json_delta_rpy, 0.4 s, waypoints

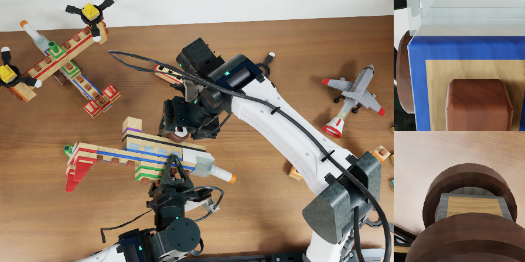R 290 62 221, -11 53 -84, 0 -85 -53, 75. L 223 84 208, 99 1 -11, -10 52 -85, 32. Camera 30 27 893, 36 -1 -93, -5 -100 -1

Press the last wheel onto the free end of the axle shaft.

{"right": {"position": {"x": 15.8, "y": -24.7, "z": 47.6}, "rotation": {"roll": 1.4, "pitch": -1.4, "yaw": -0.9}}, "left": {"position": {"x": -0.2, "y": 0.7, "z": -1.5}, "rotation": {"roll": 0.6, "pitch": 0.1, "yaw": 0.5}, "grip": 0.00}}
